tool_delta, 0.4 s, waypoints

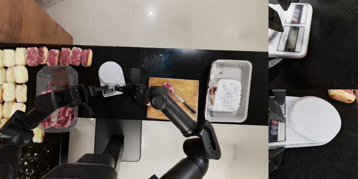R -87 770 71, -47 83 29, 88 44 17, 58. L -199 775 51, 40 89 21, -88 44 -19, 59. Camera 803, 0 100 5, 100 0 0

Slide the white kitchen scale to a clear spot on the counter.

R480495492502502505498 L516485501503503506498
